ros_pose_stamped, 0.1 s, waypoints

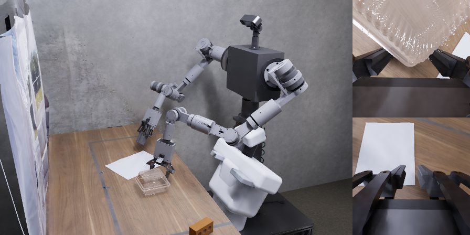R 575 -175 79, 53 23 -82, 41 -91 0, 26. L 575 180 21, 21 -4 -98, 72 -67 18, 74. Camera 1020 1681 923, -32 -88 -34, -94 34 0
right_pose: {position: {x: 0.5752, y: -0.1751, z: 0.0789}, orientation: {x: -0.933, y: -0.198, z: -0.296, w: 0.061}}
right_gripper: {position: 0.0255}
left_pose: {position: {x: 0.5755, y: 0.1805, z: 0.0213}, orientation: {x: 0.909, y: 0.404, z: 0.087, w: 0.063}}
left_gripper: {position: 0.0739}

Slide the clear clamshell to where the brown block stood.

right_pose: {position: {x: 0.5742, y: -0.1731, z: 0.0792}, orientation: {x: -0.933, y: -0.197, z: -0.296, w: 0.064}}
right_gripper: {position: 0.0268}
left_pose: {position: {x: 0.6197, y: 0.2315, z: 0.0216}, orientation: {x: 0.909, y: 0.403, z: 0.085, w: 0.062}}
left_gripper: {position: 0.0742}
